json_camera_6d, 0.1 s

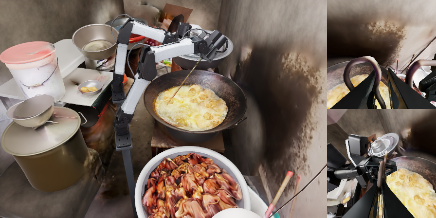R 219 -310 1149, 9 -30 95, 84 54 9, 7. L 256 -316 1211, 91 41 -11, -24 28 -93, 24. Camera 948, 0 -78 -63
{"right": {"position": [0.219, -0.310, 1.149], "rotation": [0.542, -0.784, -0.303, 0.835, 0.541, 0.095], "gripper": 0.007}, "left": {"position": [0.256, -0.316, 1.211], "rotation": [0.347, -0.869, -0.354, -0.242, 0.281, -0.929], "gripper": 0.024}}

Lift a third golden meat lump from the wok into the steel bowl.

{"right": {"position": [0.220, -0.305, 1.151], "rotation": [0.563, -0.772, -0.296, 0.822, 0.561, 0.100], "gripper": 0.000}, "left": {"position": [0.256, -0.324, 1.206], "rotation": [0.323, -0.873, -0.365, -0.252, 0.293, -0.922], "gripper": 0.023}}
